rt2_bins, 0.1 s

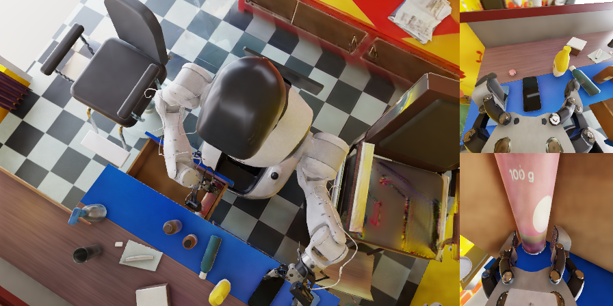R 240 -43 764, -6 52 -85, 0 -85 -53, 68. L 452 348 1082, 93 -25 -26, -25 -97 1, 120. Camera 284 68 2112, -17 -10 -98, -49 87 0

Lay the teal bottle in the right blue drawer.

0 128 123 138 128 129 128 110 128 128 128 128 128 128 0
